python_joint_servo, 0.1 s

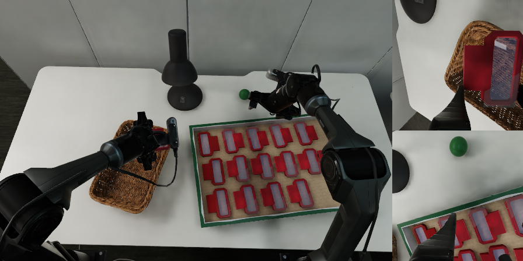R joints 7 118 -93 9 53 16, 471 -230 141, 25 17 -95, -23 -94 -23, 89. L joints -38 100 -63 33 46 21, 344 152 152, 42 15 -89, -89 -13 -44, 70. Camera 0 0 889, 46 0 -89, 2 -100 1
right.servo_j([0.123, 2.056, -1.631, 0.152, 0.926, 0.273])
right.gripper.move(0.089)
left.servo_j([-0.655, 1.753, -1.098, 0.570, 0.803, 0.358])
left.gripper.move(0.070)

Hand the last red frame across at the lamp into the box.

right.servo_j([0.268, 1.923, -1.517, 0.267, 0.810, 0.600])
right.gripper.move(0.090)
left.servo_j([-0.826, 1.776, -1.189, 0.816, 0.755, -0.115])
left.gripper.move(0.059)
